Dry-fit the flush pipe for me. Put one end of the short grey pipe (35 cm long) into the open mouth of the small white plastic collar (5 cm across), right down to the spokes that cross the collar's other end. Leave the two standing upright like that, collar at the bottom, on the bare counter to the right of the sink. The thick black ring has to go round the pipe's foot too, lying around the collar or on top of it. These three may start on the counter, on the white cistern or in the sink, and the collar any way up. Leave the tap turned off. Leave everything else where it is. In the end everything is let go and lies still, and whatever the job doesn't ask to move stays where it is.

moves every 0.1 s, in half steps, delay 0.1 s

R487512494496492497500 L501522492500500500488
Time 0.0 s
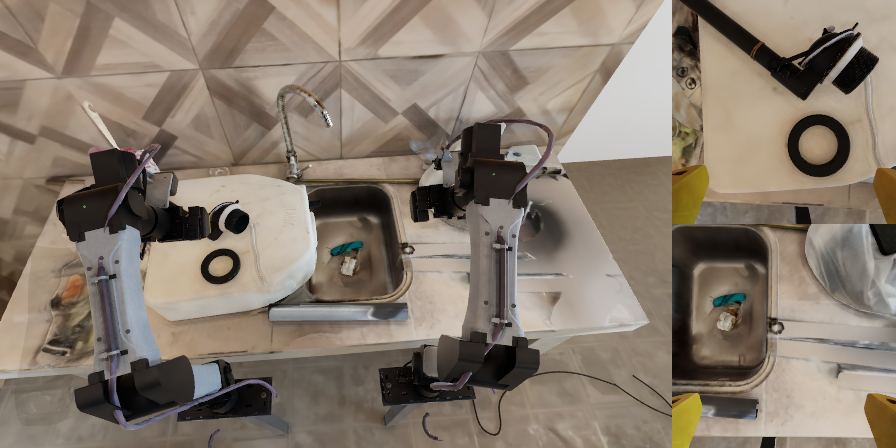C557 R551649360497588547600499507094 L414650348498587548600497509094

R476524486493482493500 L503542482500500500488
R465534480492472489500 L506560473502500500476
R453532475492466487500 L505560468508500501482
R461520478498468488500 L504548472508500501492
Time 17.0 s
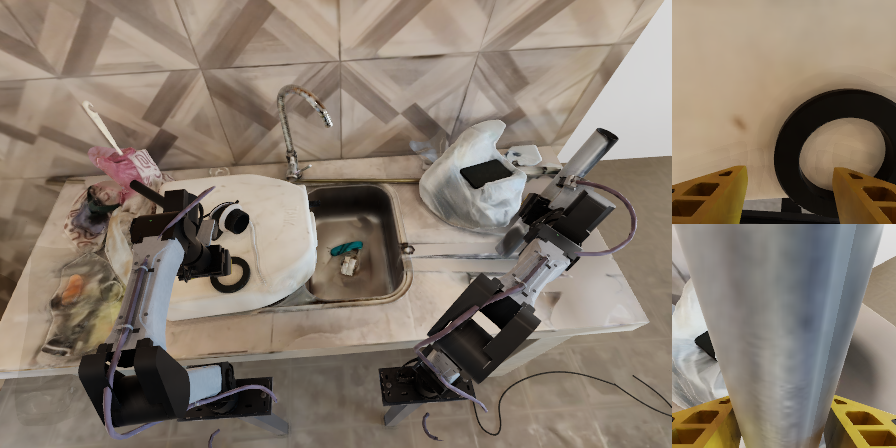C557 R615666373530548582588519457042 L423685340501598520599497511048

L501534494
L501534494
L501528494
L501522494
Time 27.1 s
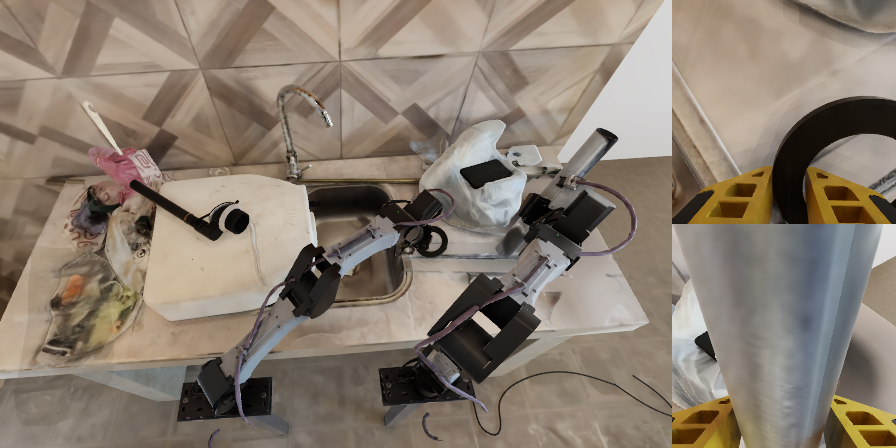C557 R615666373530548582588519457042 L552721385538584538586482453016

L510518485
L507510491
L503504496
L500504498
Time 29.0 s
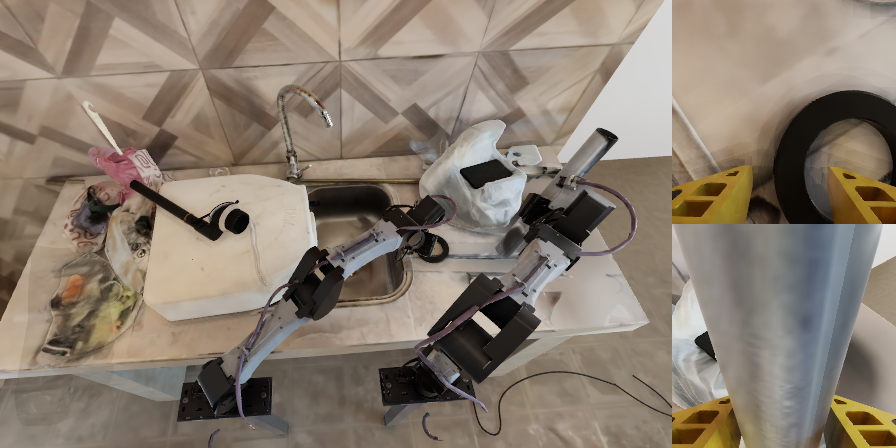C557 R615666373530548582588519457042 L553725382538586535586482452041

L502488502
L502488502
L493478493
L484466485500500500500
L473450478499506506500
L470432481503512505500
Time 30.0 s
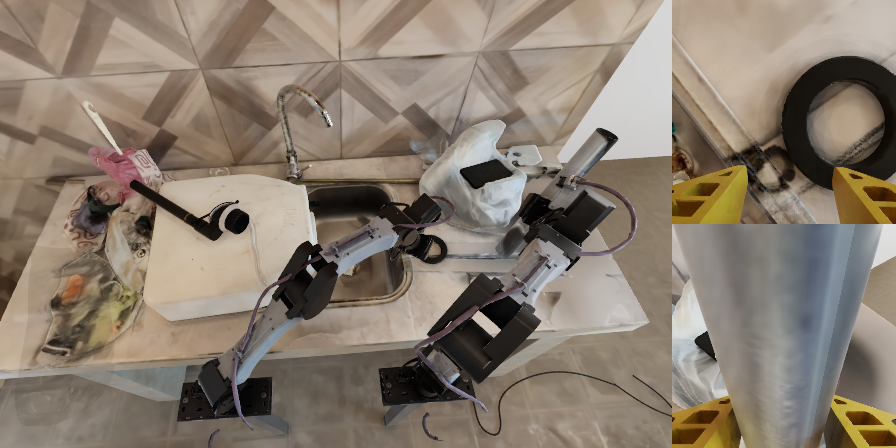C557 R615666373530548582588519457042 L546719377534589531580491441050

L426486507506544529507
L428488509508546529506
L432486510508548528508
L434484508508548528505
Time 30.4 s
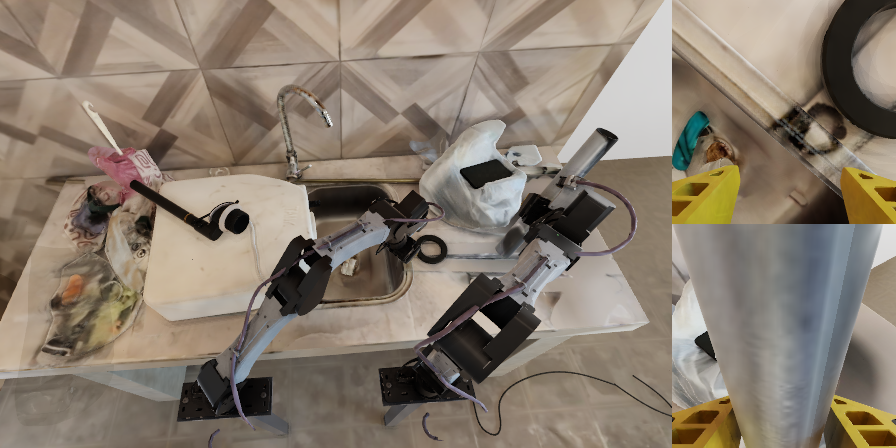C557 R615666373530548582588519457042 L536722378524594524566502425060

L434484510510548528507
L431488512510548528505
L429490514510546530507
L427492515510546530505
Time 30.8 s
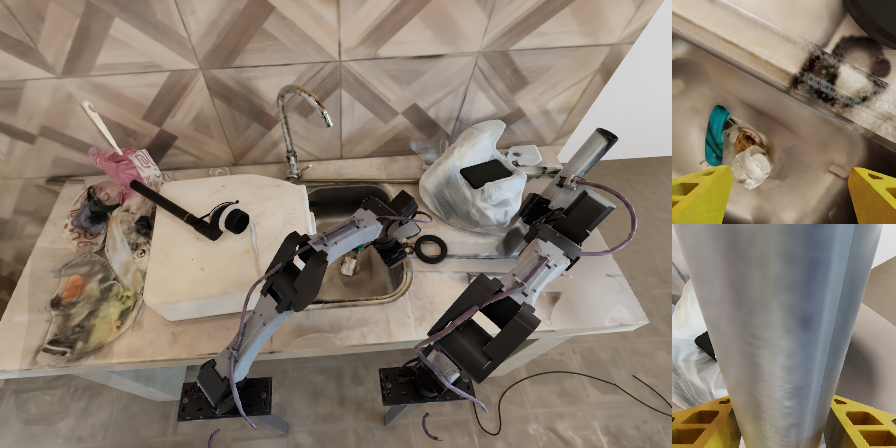C557 R615666373530548582588519457042 L527725378516597520546510412068

L427494515510546530507
L429494515509546532505
L431494518512546530506
L431496518512546530500
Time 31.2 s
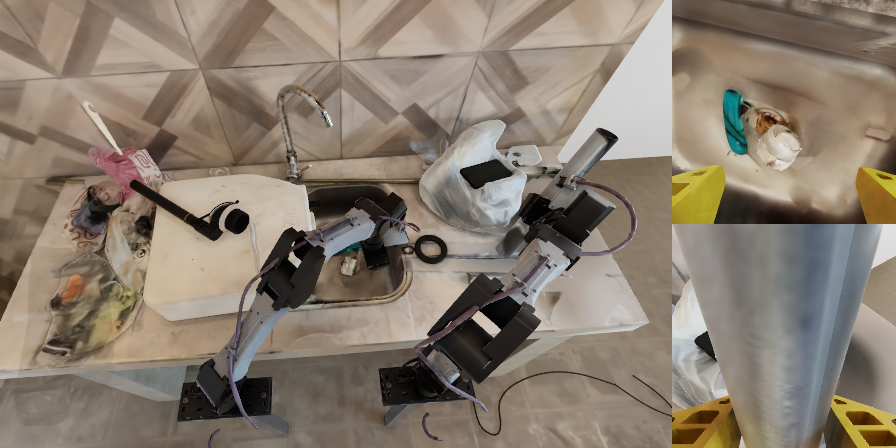C557 R615666373530548582588519457042 L518730379506598518523516404076

L430498520511546532500
L434498520511546532500
L438502521511546532500
L438504521509546532500
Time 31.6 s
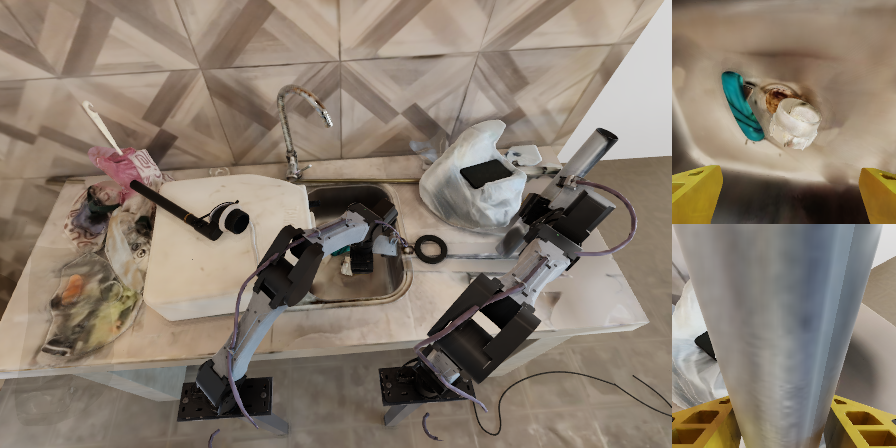C557 R615666373530548582588519457042 L509735380495598520498520402078

L446512520510544530500
L455518519508540528500
L467524515507530521500
L476530511504520517500
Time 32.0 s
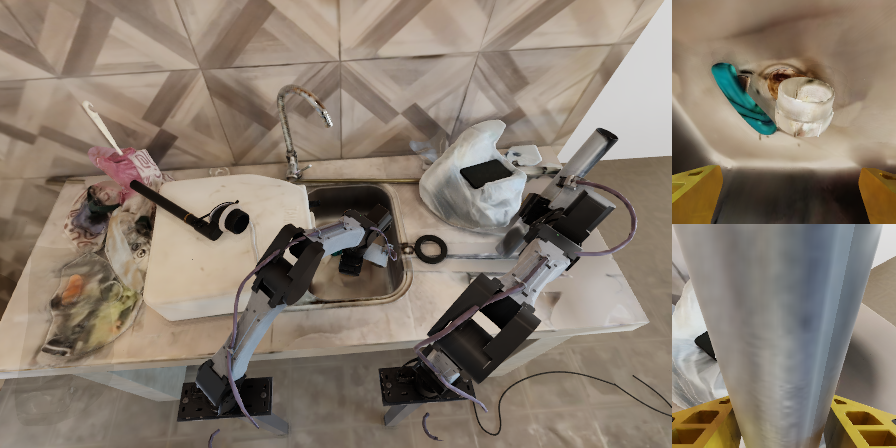C557 R615666373530548582588519457042 L505739383489596525476522406078

L477536505502512514500
L478544499498508514500
L477548492496504512500
L479544493497502510500
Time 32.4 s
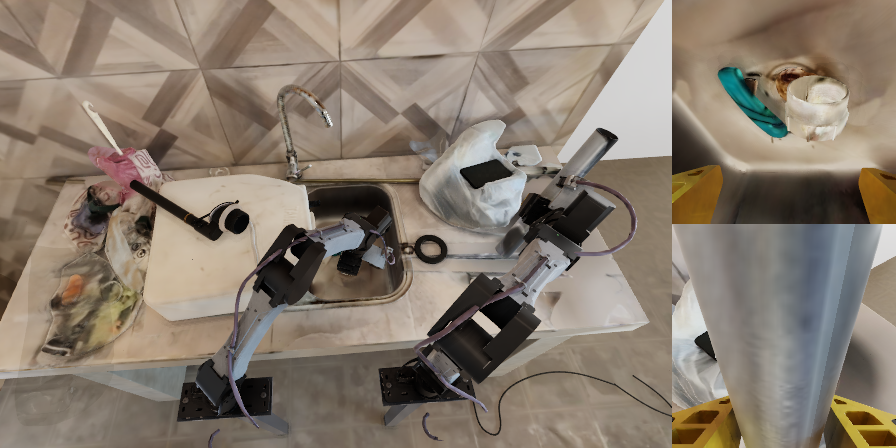C557 R615666373530548582588519457042 L505743384488595528470523407078

L483538493497500508500
L485536494497500508500
L485536494497500508500
L486534496497500508500
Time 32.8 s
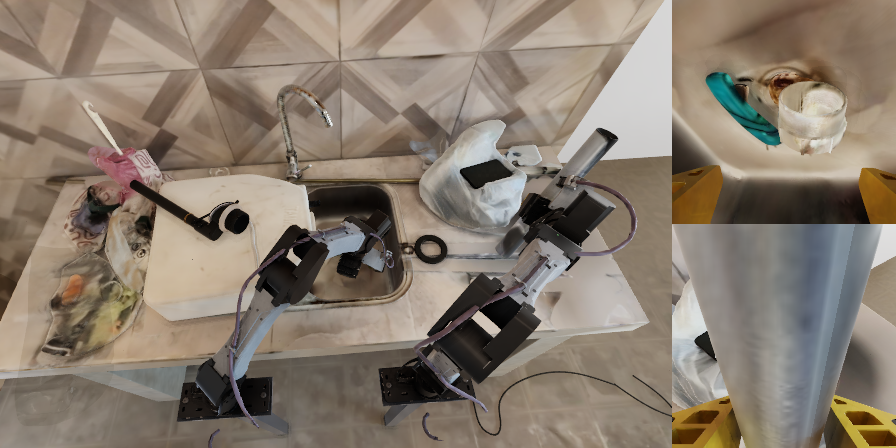C557 R615666373530548582588519457042 L504746384487595527470523407078

L486526496499500508500
L488518498499500506500
L488512500
L488510500
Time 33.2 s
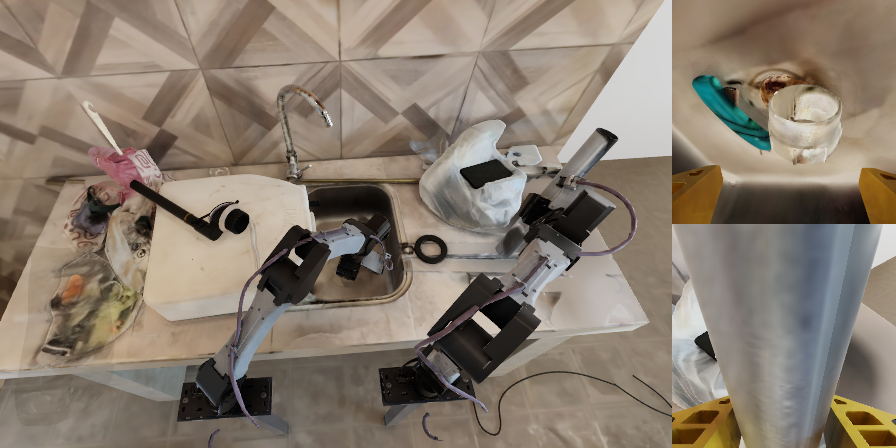C557 R615666373530548582588519457042 L504748384486595527470522407078

L488510500
L488510500
L490510498
L492510497
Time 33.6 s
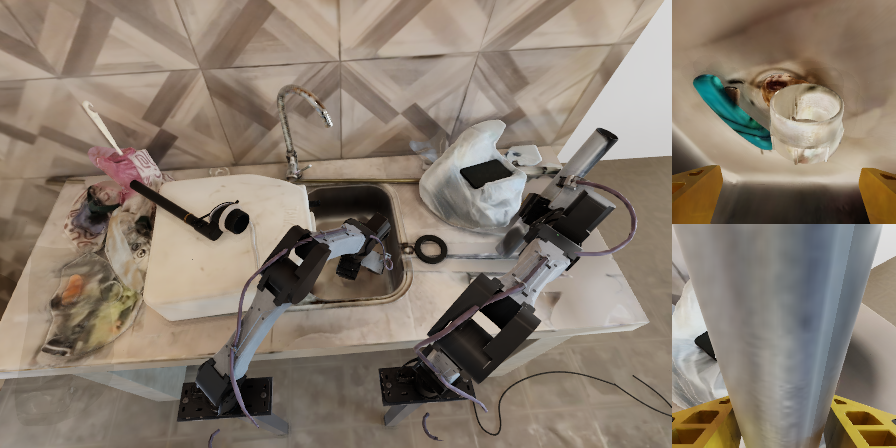C557 R615666373530548582588519457042 L504748384486595527469522407078

L494508497
L496506497
L496504497
L498502498
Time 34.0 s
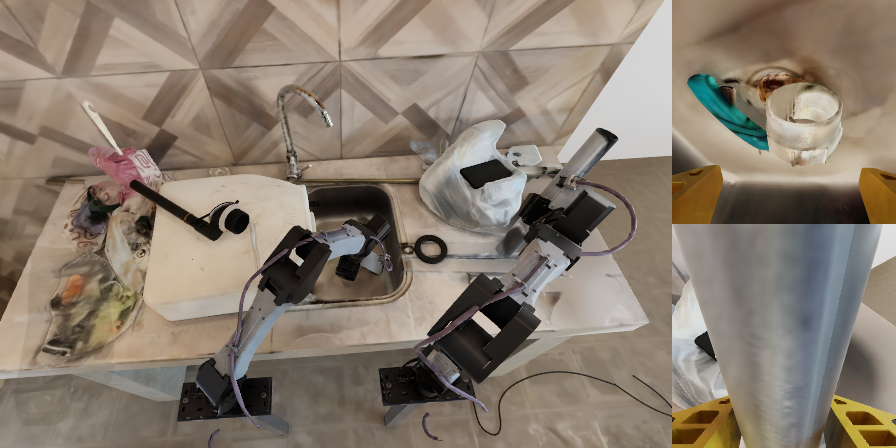C557 R615666373530548582588519457042 L503749383485595527469521407078

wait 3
L502520500500500502500
L508540503501500504500
L511554506
L514544512504500503500
L522522517506502499500
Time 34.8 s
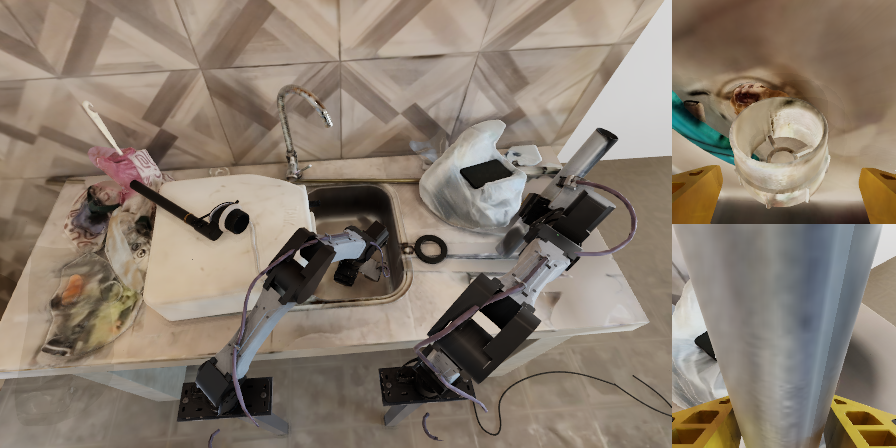C557 R615666373530548582588519457042 L501760382480595524468517407078

L527508520509502495500
L528504518509500495500
L522504513507500497500
L520500513505500497500
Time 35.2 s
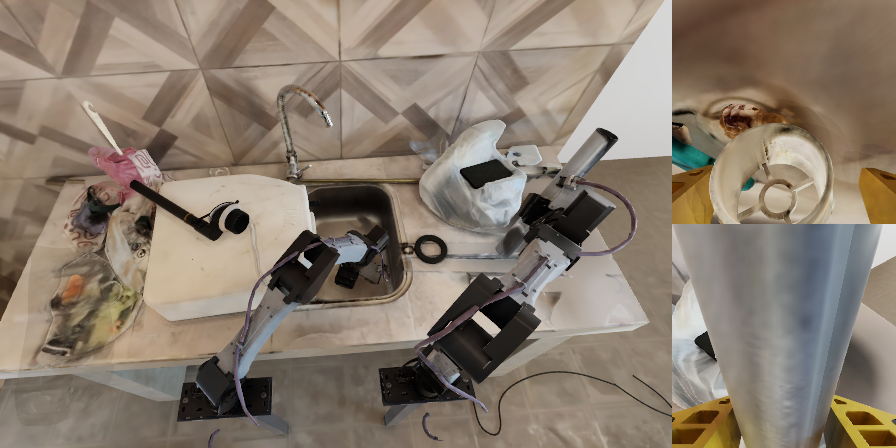C557 R615666373530548582588519457042 L502764383480595525468518407078

L520492513505500495500
L522484515507500495500
L520482515507500495500
L520484515507500495460
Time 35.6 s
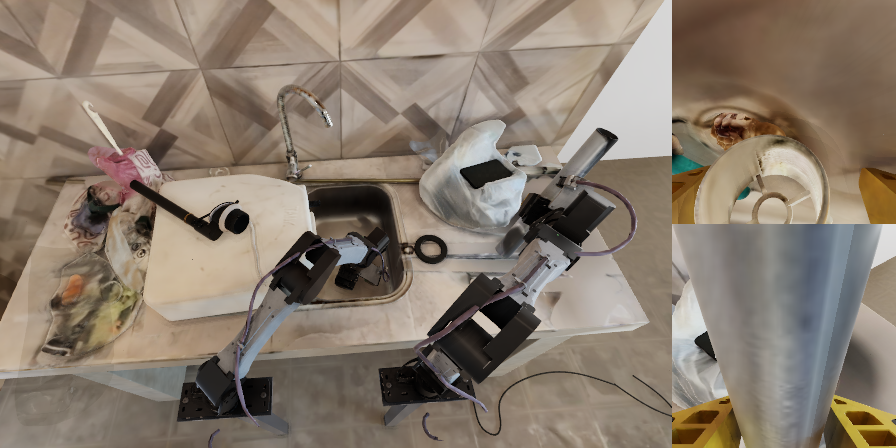C557 R615666373530548582588519457042 L502765383479595525467517407078

L520484513507500495460
L517486511505500495460
L511490506503500496460
L507492505502500498460
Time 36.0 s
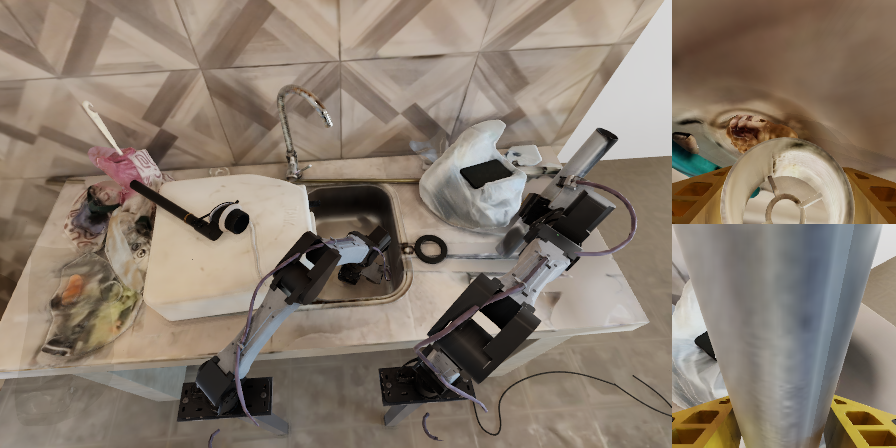C557 R615666373530548582588519457042 L504763384481594527467520408053

L505492505502500498460
L502490502
L500486500
L498480500
L496472499
L498472500
L498472500
L498472500
L498472500
L498472502
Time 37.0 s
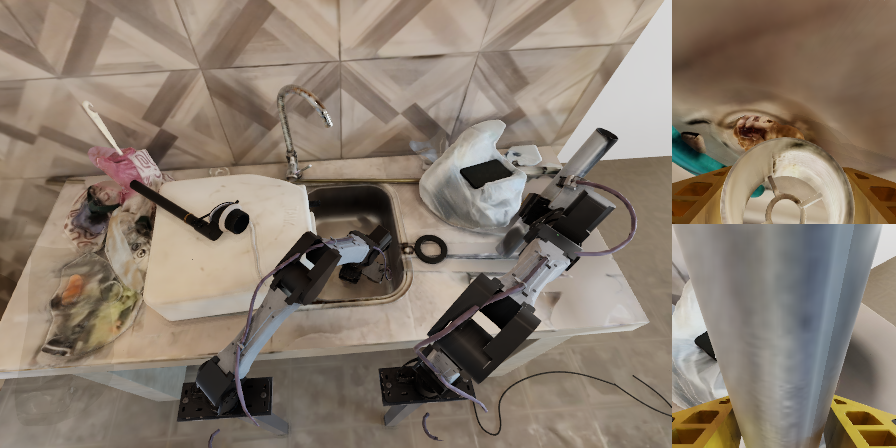C557 R615666373530548582588519457042 L504763384481594528467521408053

L498476502
L498484502
L496494499
L494502497
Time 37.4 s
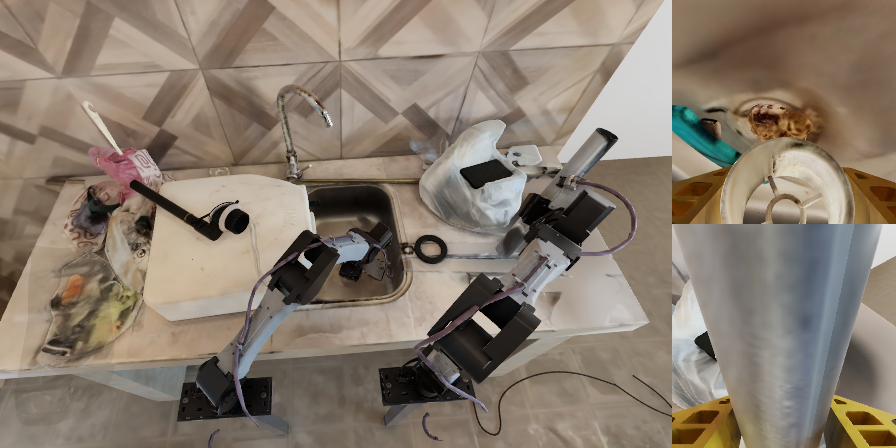C557 R615666373530548582588519457042 L505759385482594529468522408053

L496504497
hold
hold
hold
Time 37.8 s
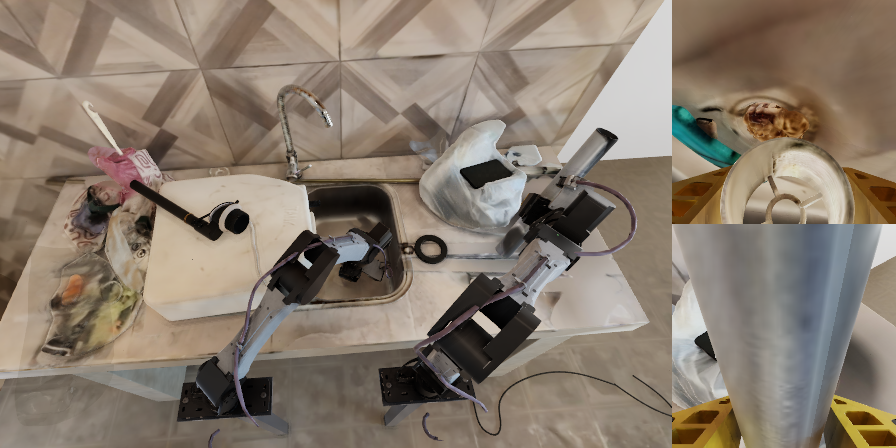C557 R615666373530548582588519457042 L504760385482594528467521408053

L496484501
L492468501
L492442501501498496490
L495422503501498492490
L503412505501492482490
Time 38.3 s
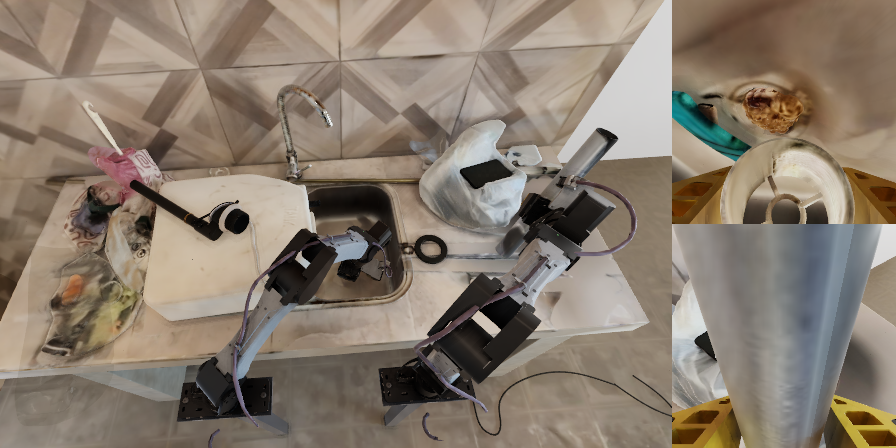C557 R615666373530548582588519457042 L503752383482594528467521408053

L510412503500486472490
L522418499496480461490
L533424493495478455490
L550430489493476450490
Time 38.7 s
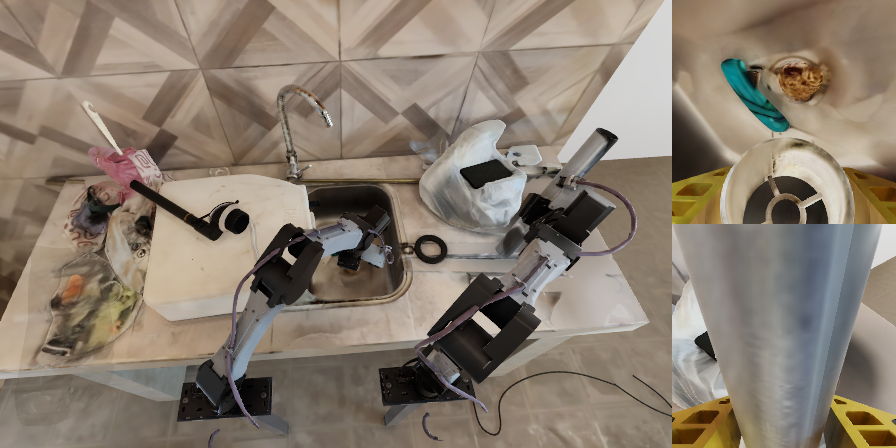C557 R615666373530548582588519457042 L505736384493595529477527406053

L560432489492474448490
L572434491492474446490
L580434490492474444490
L590432493495474443490
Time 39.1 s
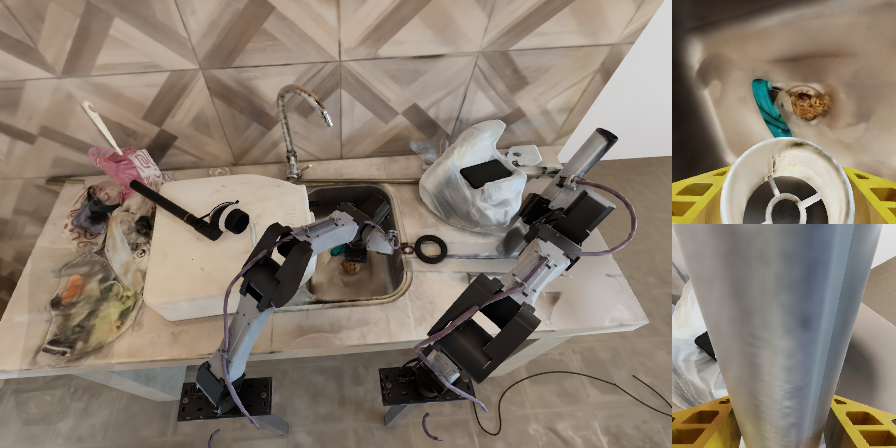C557 R615666373530548582588519457042 L512726383511595528496529404053

L596428494495474443490
L605428490495476443490
L609426490495476443490
L610424493495476441490
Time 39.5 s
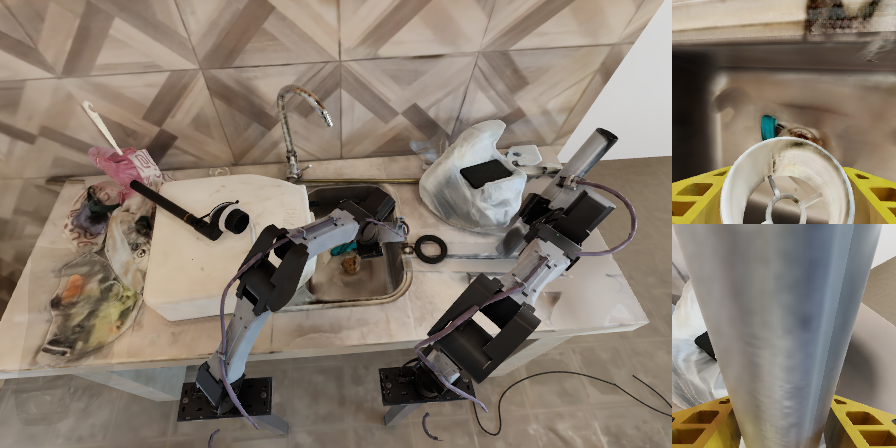C557 R615666373530548582588519457042 L524719382530590531516527405053

L610422494495476441490
L608426494495476443490
L608430492494476445490
L582444492494482457490
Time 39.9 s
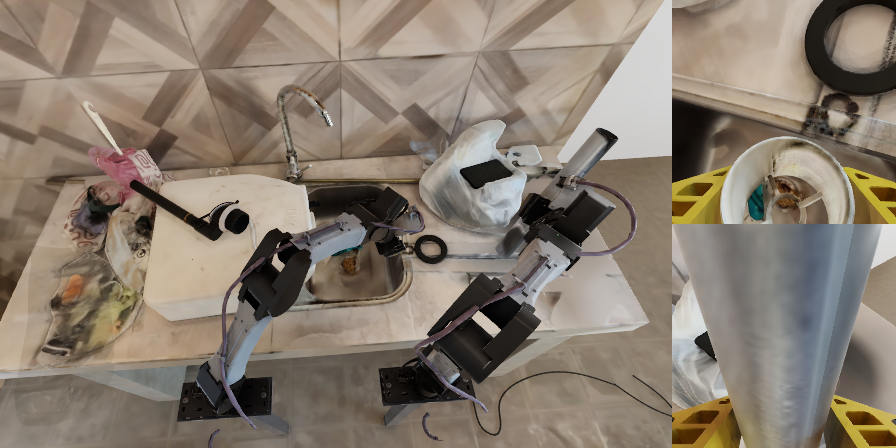C557 R615666373530548582588519457042 L538711382547580537534522409053

L582452494494482459490
L587458497495482455490
L575466499496486463490
L576492493492486462490
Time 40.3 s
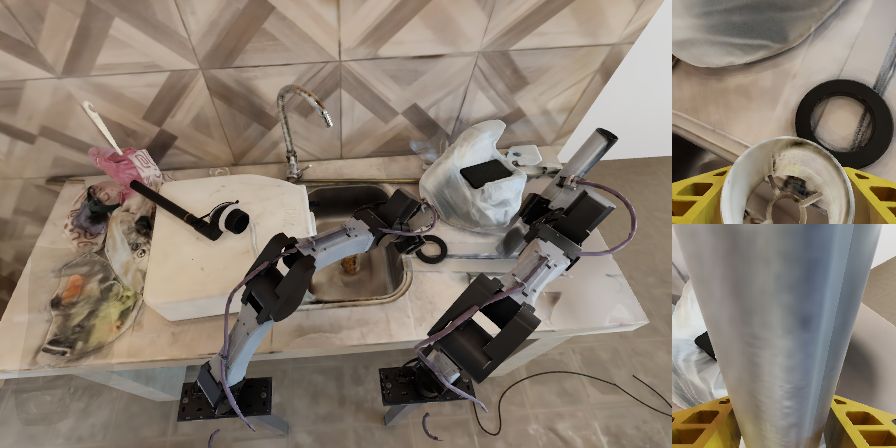C557 R615666373530548582588519457042 L549703381559569542546514412053

L578512496492484462490
L563530495490486472490
L546570491487488482490
L535578497488488484490
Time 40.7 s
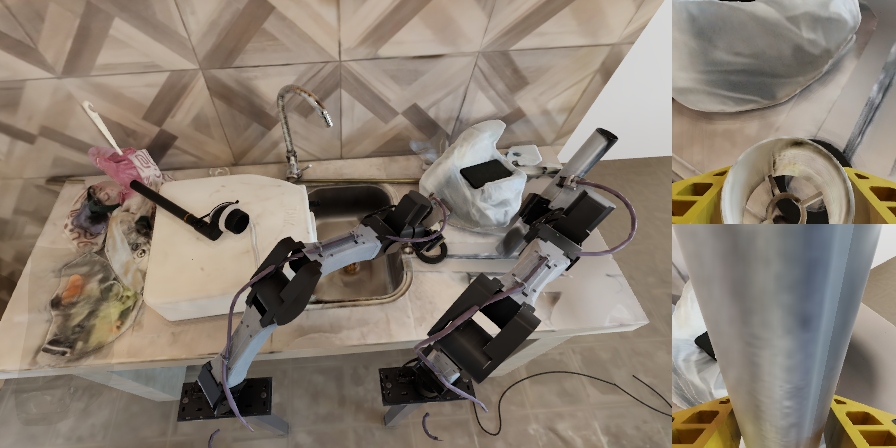C557 R615666373530548582588519457042 L560700381568556546553505415053

L527580498490490488490
L519588495489492494490
L513588492490494498490
L509582491490496500490
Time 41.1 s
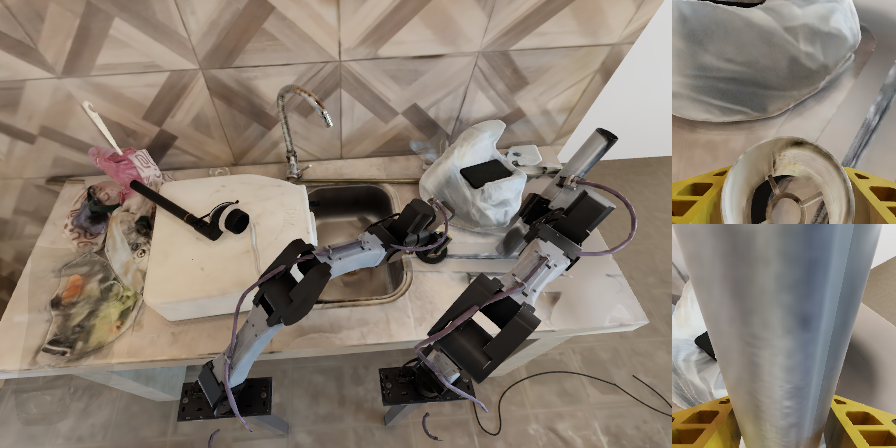C557 R615666373530548582588519457042 L563704381571551549557500418053

L505578493492498501490
L505574495494498501490
L505578495493498503490
L505578493493498505490
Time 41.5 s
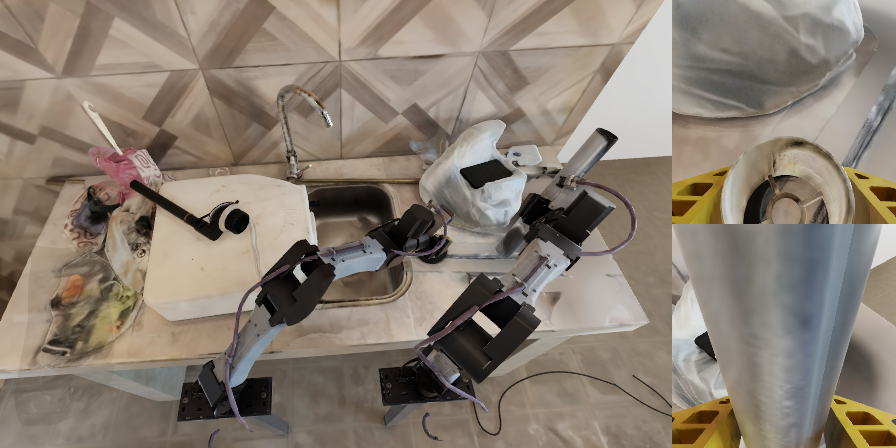C557 R615666373530548582588519457042 L563706381571549550559498419053

L503572492493500505490
L503566492493500505490
L503560492493502505490
L505558493493502505490
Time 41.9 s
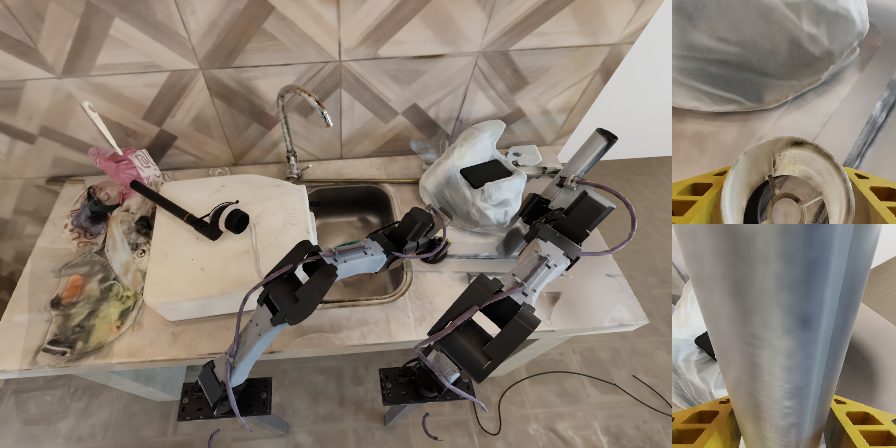C557 R615666373530548582588519457042 L563708381571549550559498419053

L505558493493502505490
L505558493493502505490
L505546493495502503490
L505522495
L505500497
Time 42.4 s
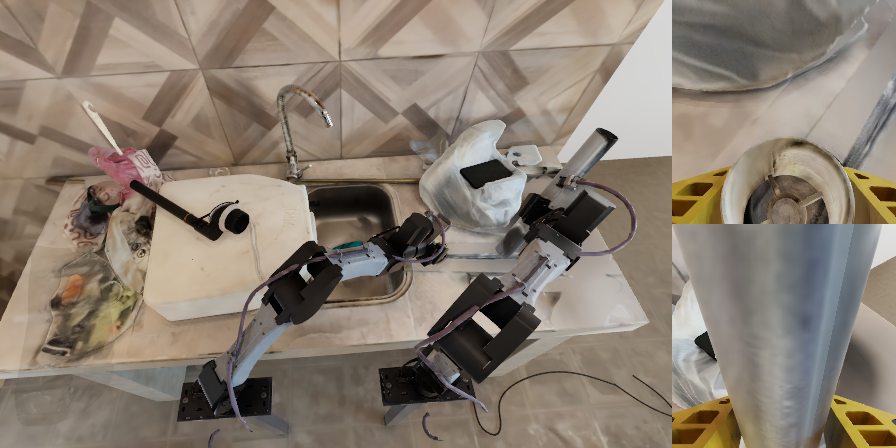C557 R615666373530548582588519457042 L563716381570553549559497419053

L502496498
hold
hold
L500508498
L503518496498500502490
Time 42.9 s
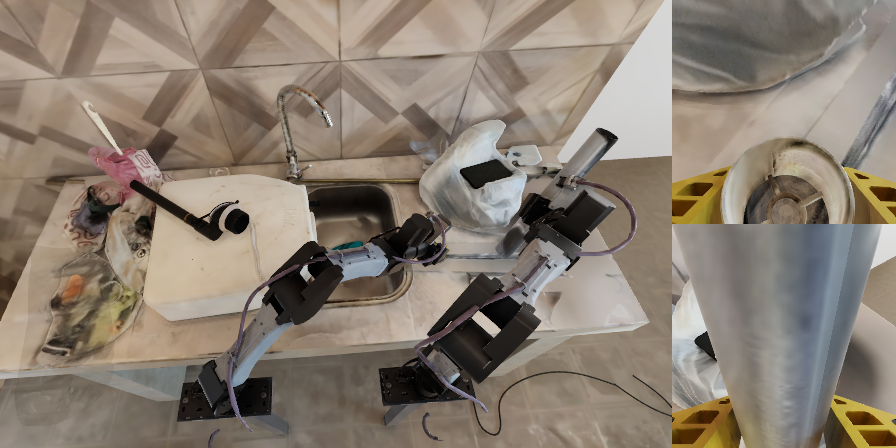C557 R615666373530548582588519457042 L564715381570551549559497419053

L501522494
L501528496
L500526498498500500490
L500520500
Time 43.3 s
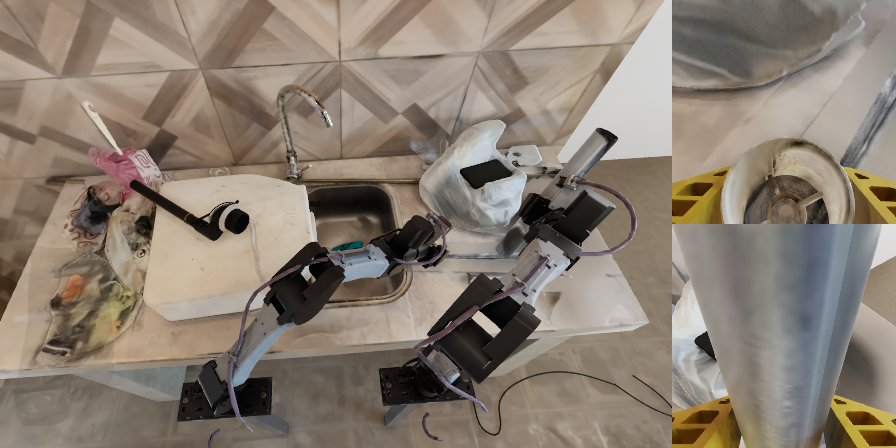C557 R615666373530548582588519457042 L564717380570552549559496419053

L498520500500500498490
L498522500503500496490
L500524500505500495490
L498528500507500493490
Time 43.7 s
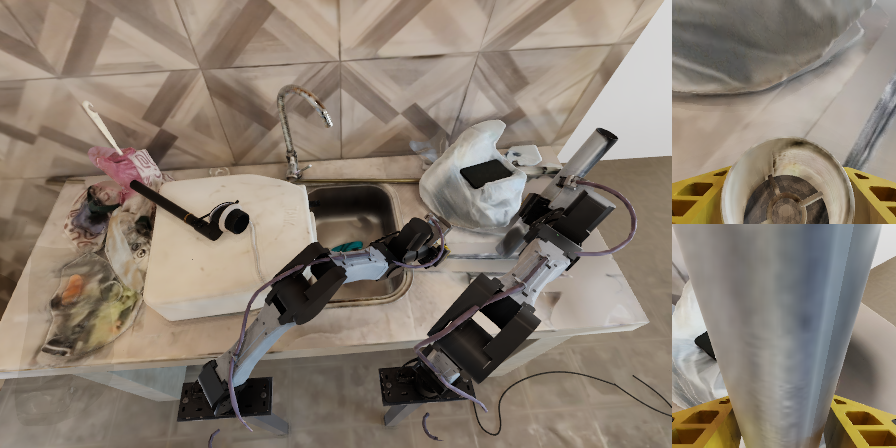C557 R615666373530548582588519457042 L565718381573547551559496419053

L496528499508500489490
L494528497510500487490
L494528497507500491490
L492526497505500495490
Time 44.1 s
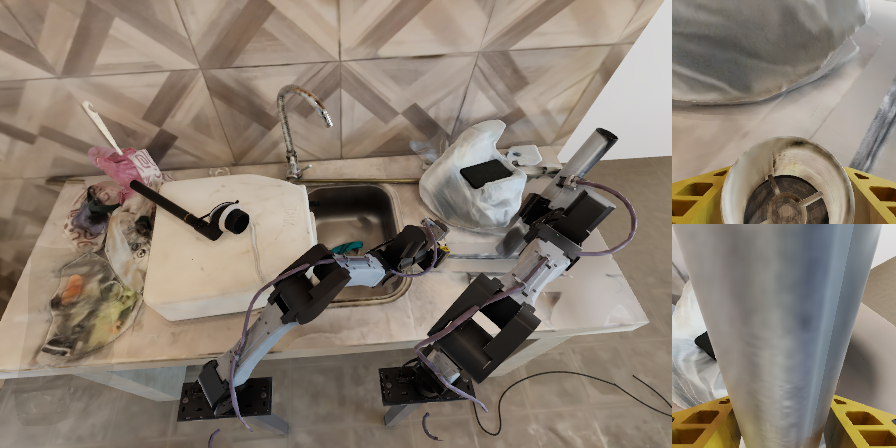C557 R615666373530548582588519457042 L565719381577535554558496419053

L494520497
L494516497
L494516497
L494516497
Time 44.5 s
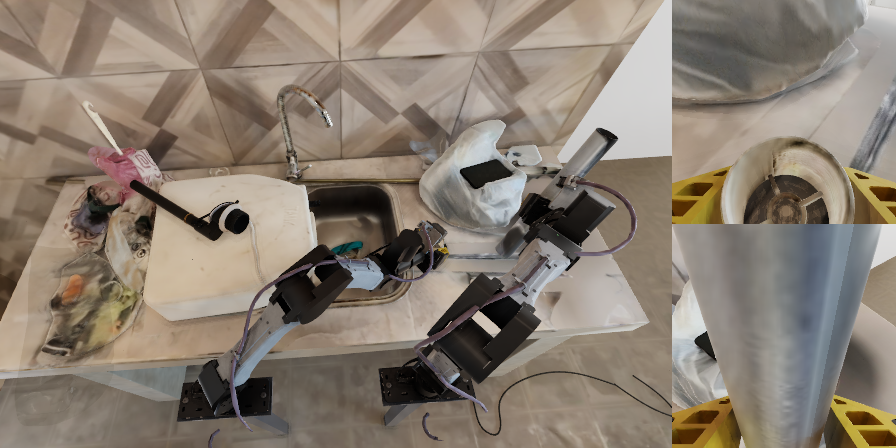C557 R615666373530548582588519457042 L565720381577533554558497419053

L496516497
L496516499
L496516499
L496514499
L496514499
L496514499
L496514499
L496512499
L496512499
L496512499
L496512497
L496512499
L496512499
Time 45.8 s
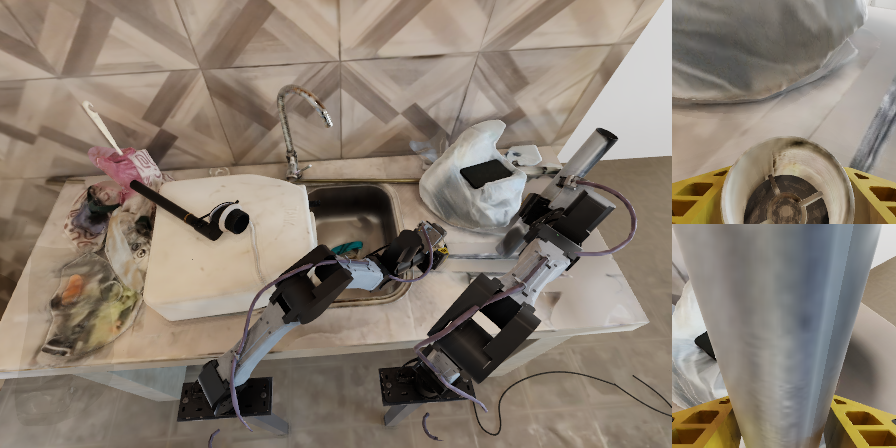C557 R615666373530548582588519457042 L565720381578533554558497419053

L498510500
L498510498
L498510500
L498510500
L498510498
L498510500
L498508500
L498508498
L498508500
L498508500
L498508500
L498506500
L498506500
L498506500
L498506500
L498506500
L498506500
L498506500
L498506500
L498506500
L498494500
L502466502
L500462502496498501490
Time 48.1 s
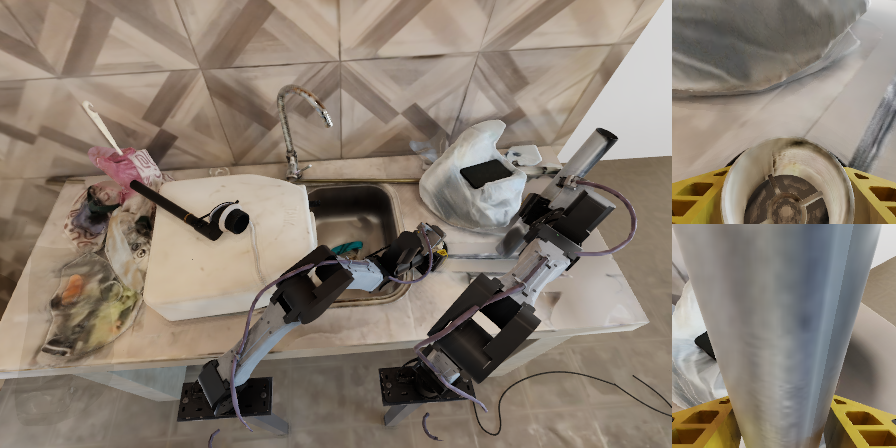C557 R615666373530548582588519457042 L565722381577534554558498419053

L498458500493498507490
L498460500491498509490
L500462500491498507490
L502466500494498501490
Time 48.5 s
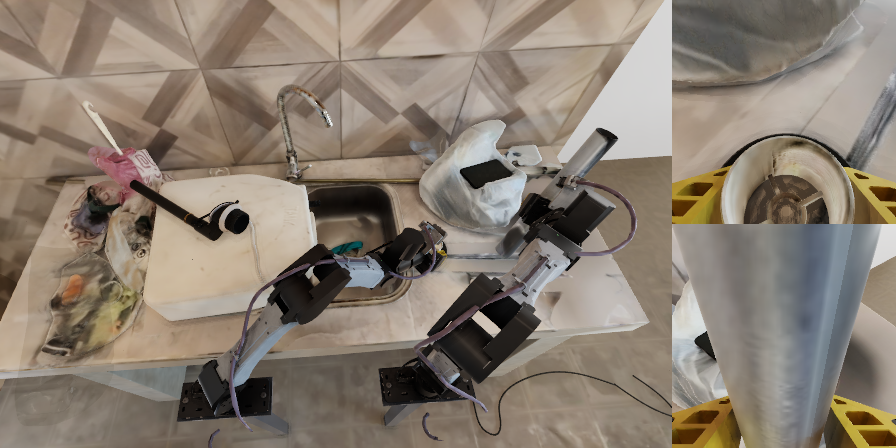C557 R615666373530548582588519457042 L564722380574544552558498419053

L502470500
L504474503
L504478503
L504478503
L504478503
L504478503
L504478503
L504478503
L504478503
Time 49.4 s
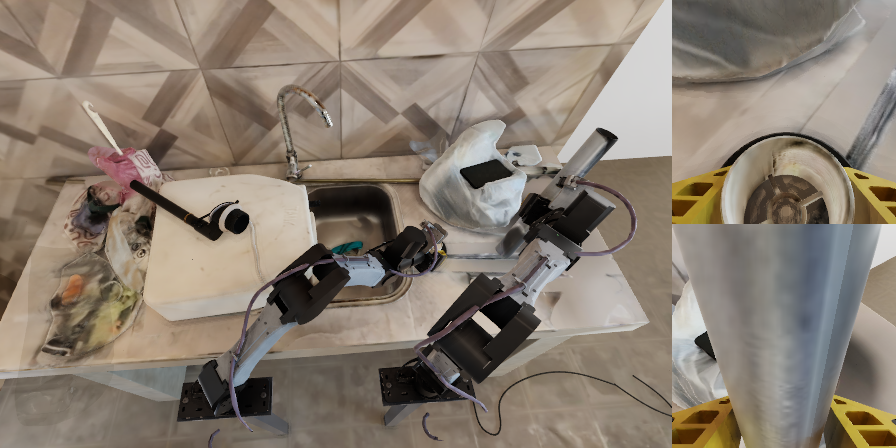C557 R615666373530548582588519457042 L563722380573545551558497419053

L504478503
L504478503
L504480503
L504480503
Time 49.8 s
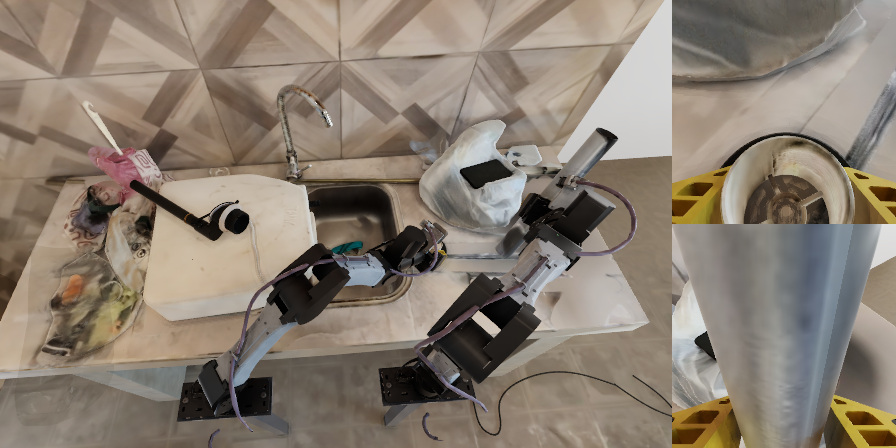C557 R615666373530548582588519457042 L563722380573545551559496419053

L504482503
L504482503
L504482503
L504482503
L504484503
L504484503
L504486503
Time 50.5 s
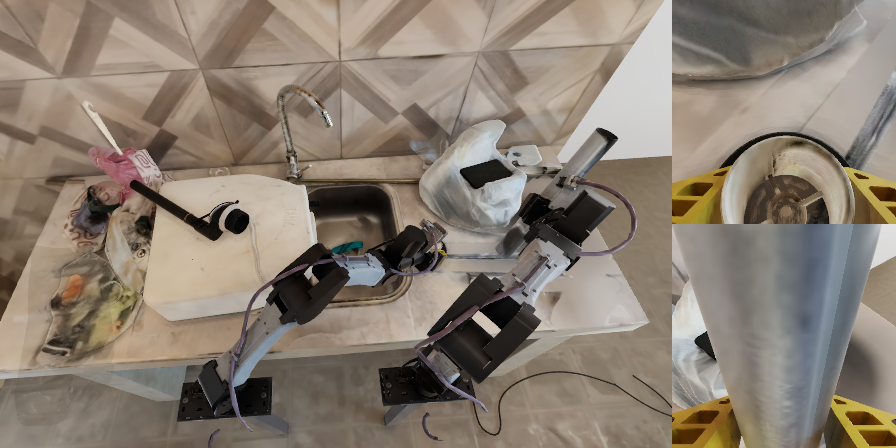C557 R615666373530548582588519457042 L563722380573545551559496420053

L504488503
L504488503
L502488502
L502488502
L502488502
L502488502
L502490502
L502490502
L502490500
L502490500
L502490502
L502492502
L502492500
L502492500
L502492500
L502492502
L502492500
L502492500
L502492502
L502494500
L502494500
hold
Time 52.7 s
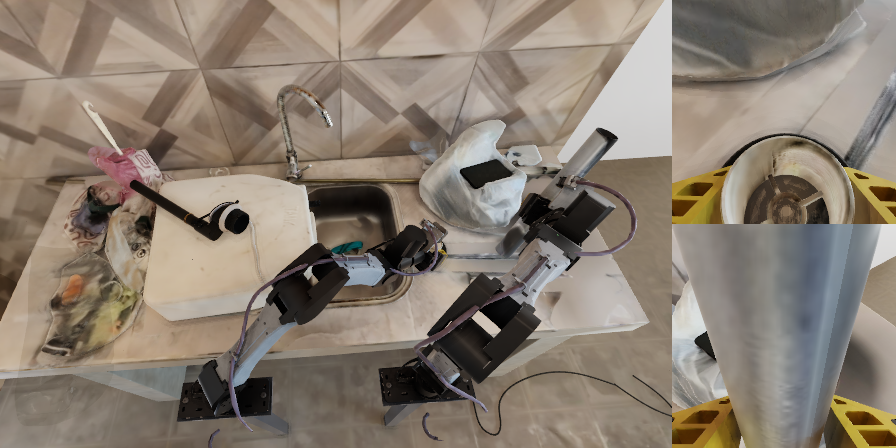C557 R615666373530548582588519457042 L563721380573545551559496420053

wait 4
L504500503
L505500505
L509502505
L511504508
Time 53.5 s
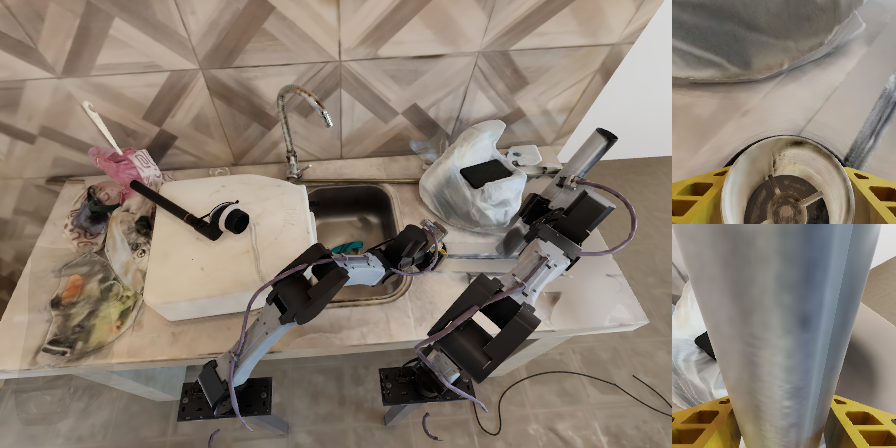C557 R615666373530548582588519457042 L564720380573545551559496420053

L509512507
L506524503
L502534500500500500490
L500538500502500498490
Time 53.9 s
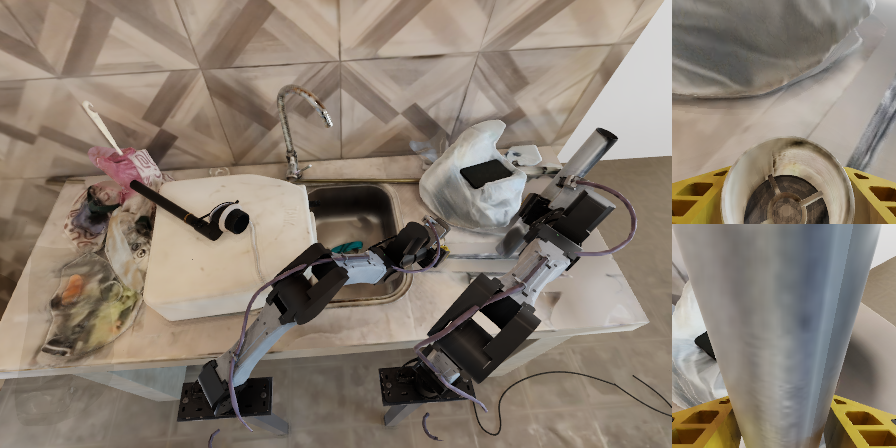C557 R615666373530548582588519457042 L565718381574542552559496419053

L498542498505500497490
L491558495502500498490
L487574490500502502490
L486582488499502504490
